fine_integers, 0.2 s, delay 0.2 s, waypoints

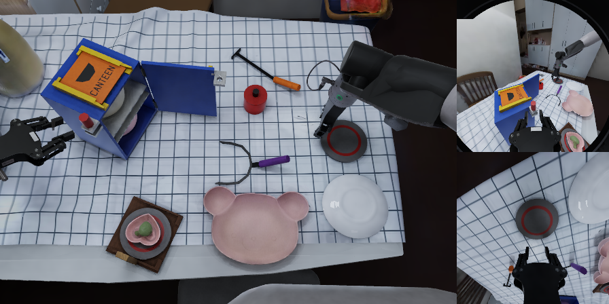R 507 -156 48, 4 10 -99, -92 40 0, 43. L 404 368 252, 57 -73 -37, -78 -62 0, 32. Camera 116 73 856, 37 -1 -93, -1 -100 0
50725,-15615,4815,-16721,25548,906,4257,40439,36830,25178,20386,-9858,13738,3166

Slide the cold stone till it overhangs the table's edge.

50811,-15461,4753,-16606,25581,1000,4370,40377,36739,25141,20367,-9876,13744,3382
